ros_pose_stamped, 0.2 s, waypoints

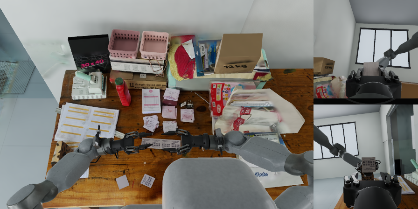R 395 8 236, -1 100 0, 100 1 -9, 71. L 396 65 258, 4 -94 34, -100 -2 9, 48. Camera -20 52 1297, 49 -1 -87, -1 -100 1
right_pose: {position: {x: 0.3951, y: 0.0081, z: 0.2357}, orientation: {x: -0.519, y: -0.479, z: -0.477, w: 0.522}}
right_gripper: {position: 0.0707}
left_pose: {position: {x: 0.3964, y: 0.0651, z: 0.2581}, orientation: {x: 0.435, y: -0.378, z: 0.564, w: 0.591}}
left_gripper: {position: 0.0483}

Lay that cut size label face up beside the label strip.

right_pose: {position: {x: 0.3934, y: 0.0420, z: 0.2340}, orientation: {x: -0.519, y: -0.480, z: -0.476, w: 0.523}}
right_gripper: {position: 0.0697}
left_pose: {position: {x: 0.3962, y: 0.0650, z: 0.2577}, orientation: {x: 0.435, y: -0.375, z: 0.564, w: 0.594}}
left_gripper: {position: 0.0423}
